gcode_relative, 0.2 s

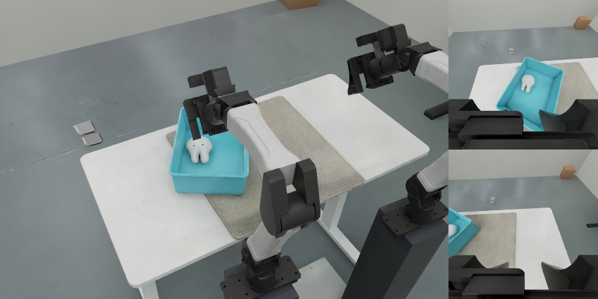R 335 -250 229, 74 0 -68, 1 -100 1, 74. L 332 249 235, 75 1 -66, 0 -100 -1, 73. Camera -437 547 960, 66 -29 -69, -40 -91 0

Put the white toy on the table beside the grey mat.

T2 G91 G1 X7.9 Y-1.5 Z-6.6 A0.6 B1.3 C-0.9 S72.7
